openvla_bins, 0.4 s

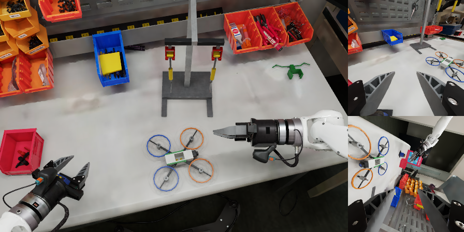R 124 41 793, -98 2 18, -18 -18 -97, 49. L -274 136 810, 38 -51 77, 91 37 -21, 48. Camera 916, 0 -47 -88

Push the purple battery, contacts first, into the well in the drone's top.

128 128 128 128 128 128 161 100 149 131 106 121 135 156
